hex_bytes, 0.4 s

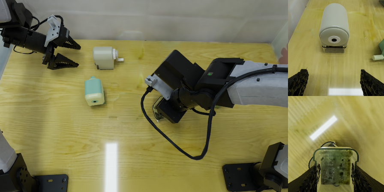R 81 546 245, -26 94 21, 61 -1 79, 45. L -208 538 424, 83 56 4, 6 -1 -100, 73. Camera 590, 3 89 46, 100 -3 0

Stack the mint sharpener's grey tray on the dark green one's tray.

8097F780680580C7F935A80080080080080080037E
